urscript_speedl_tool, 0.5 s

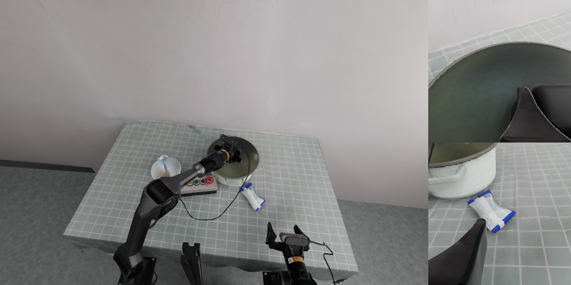R 282 789 262, -2 29 96, 99 16 -3, 100. L 120 766 620, 49 49 72, 82 1 -57, 41. Camera 928, 2 76 65, 100 -3 0

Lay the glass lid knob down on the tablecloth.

speedl(in_tool([0.000, 0.000, 0.000, 0.00, 0.00, 0.00]), a=5) # right
rq_move(0) # right
speedl(in_tool([0.090, 0.003, -0.040, -0.01, 0.14, 0.37]), a=5) # left
rq_move(204) # left
